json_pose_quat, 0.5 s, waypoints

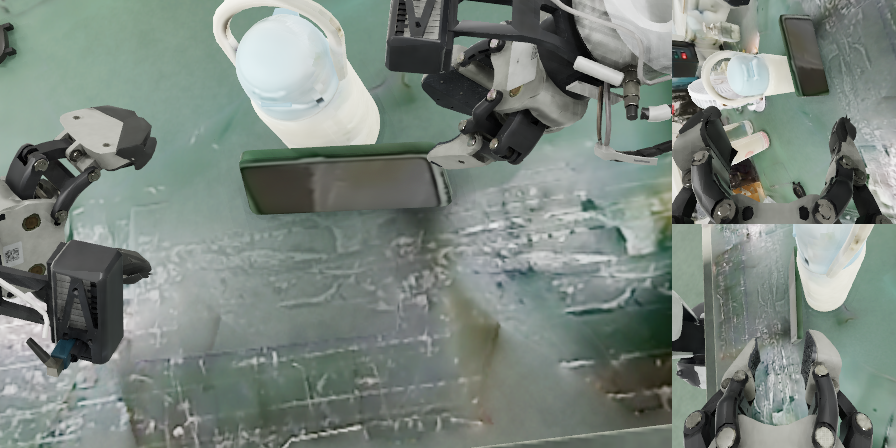R 399 -70 136, -18 78 -60, 97 2 -26, 44. L 339 129 184, 47 -62 -63, -67 22 -71, 100. Camera 150 -201 850, 24 27 -93, 7 -96 -26
{"right": {"position": [0.399, -0.070, 0.136], "rotation": [0.390, -0.665, -0.599, -0.217], "gripper": 0.044}, "left": {"position": [0.339, 0.129, 0.184], "rotation": [0.051, -0.456, 0.780, -0.426], "gripper": 0.100}}

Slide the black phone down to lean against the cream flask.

{"right": {"position": [0.399, -0.072, 0.135], "rotation": [0.388, -0.665, -0.600, -0.216]}, "left": {"gripper": 0.101}}
